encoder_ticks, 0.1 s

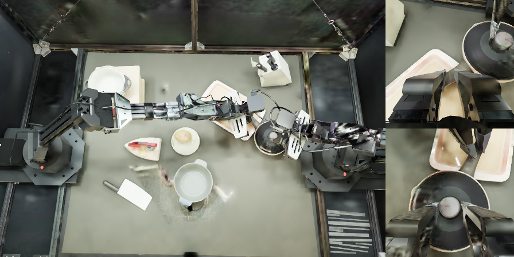R joints -20 -42 77 -4 22 3, 72 -273 60, 20 52 -83, 94 -34 1, 26. L joints 10 46 -24 3 24 -1, 141 -203 49, 15 -69 -70, -98 -21 -1, 10. Camera -186 -8 1001, 28 1 -96, 2 -100 0
1815,1566,2923,2001,2297,2084,26,2164,2566,1780,2079,2316,2038,10

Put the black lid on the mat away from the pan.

1817,1530,2860,2010,2379,2076,11,2164,2566,1780,2079,2316,2038,9
